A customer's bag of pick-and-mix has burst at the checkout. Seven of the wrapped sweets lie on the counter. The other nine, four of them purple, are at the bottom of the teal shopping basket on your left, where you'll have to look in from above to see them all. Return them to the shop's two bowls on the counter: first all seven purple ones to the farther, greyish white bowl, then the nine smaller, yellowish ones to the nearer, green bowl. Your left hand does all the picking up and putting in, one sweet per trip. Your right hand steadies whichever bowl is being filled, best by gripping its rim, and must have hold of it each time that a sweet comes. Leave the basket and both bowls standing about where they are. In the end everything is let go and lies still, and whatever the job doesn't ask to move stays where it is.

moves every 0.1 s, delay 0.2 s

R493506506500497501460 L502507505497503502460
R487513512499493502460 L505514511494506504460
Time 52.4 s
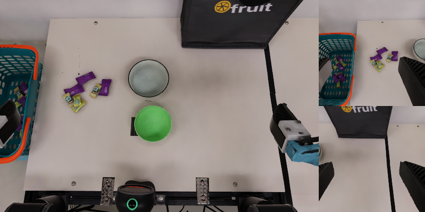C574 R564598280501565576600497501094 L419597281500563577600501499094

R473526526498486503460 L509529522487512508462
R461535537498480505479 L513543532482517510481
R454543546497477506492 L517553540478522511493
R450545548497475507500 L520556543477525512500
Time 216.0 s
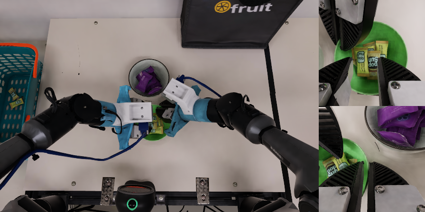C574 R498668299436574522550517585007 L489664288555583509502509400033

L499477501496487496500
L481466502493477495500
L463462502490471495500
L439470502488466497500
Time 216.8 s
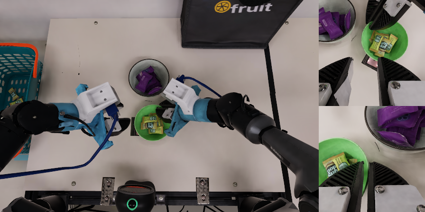C574 R498668299436574522550517585007 L470648290554581525550494413033

L410503499487467506500
L411504499486467506500
L411502499487467506500
L410501500488467506500
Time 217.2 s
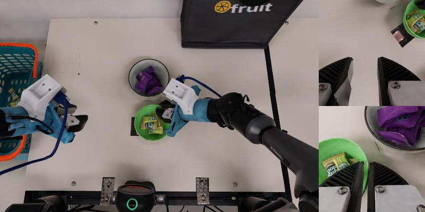C574 R498668299436574522550517585007 L440648289539587531580485442033

L409504500487467506500
L410512499485467505500
L411519497485467505500
L417534496484467504500
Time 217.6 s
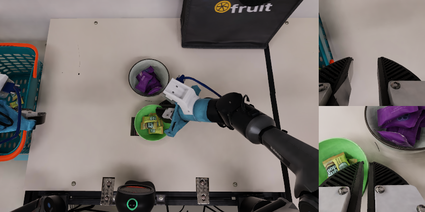C574 R498668299436574522550517585007 L412648289521593530597485479033

L422546495484467504500
L433560496486468504500
L442569497487469504500
L454575496489472504500
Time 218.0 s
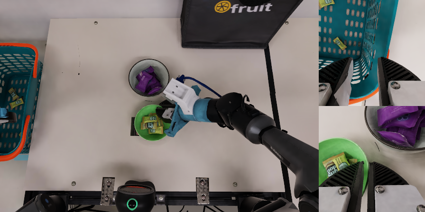C574 R498668299436574522550517585007 L387660287510598517597487520033

L465579493489475504500
L475571492491480504500
L481561493493483504500
L486545495496488503500
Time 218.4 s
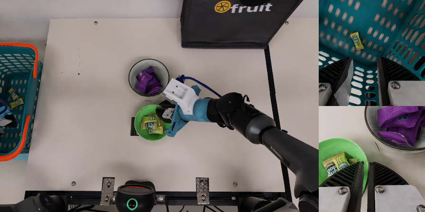C574 R498668299436574522550517585007 L374684286504600506586494551033

L489533496497492503500
L492520498498496502500
L494511498
L495506498
